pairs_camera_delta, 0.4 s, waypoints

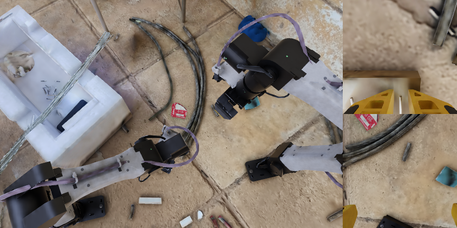R 188 -45 632, -8 23 97, 71 -67 22, 94. L -29 154 758, 10 16 98, 90 40 -16, 13. Camera 796, -3 -34 -94

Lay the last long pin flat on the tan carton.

R: position x=+0 y=+0 z=+0 grip=-1 | L: position x=+5 y=-20 z=-40 rotation rx=+3.5 ry=+5.7 rz=-2.8 grip=-1
